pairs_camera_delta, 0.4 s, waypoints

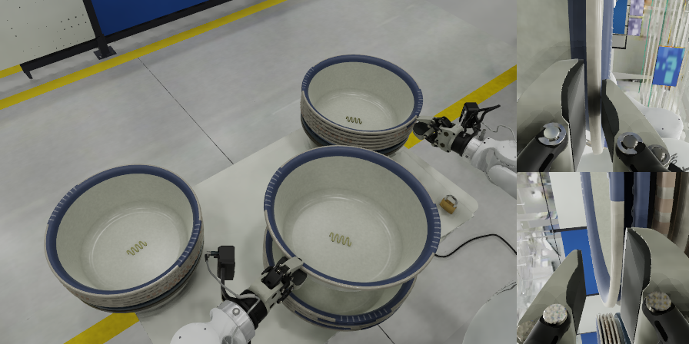R 449 -138 1139, -67 -49 55, 8 69 72, 20. L 71 172 764, 69 -48 55, 8 -69 -71, 8. Camera 1043, 0 -62 -78

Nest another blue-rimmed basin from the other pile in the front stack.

R: position x=-12 y=-8 z=+10 rotation rx=-0.2 ry=+0.6 rz=-0.4 grip=-1 | L: position x=-1 y=+25 z=+24 rotation rx=-0.1 ry=-0.2 rz=+0.3 grip=-8
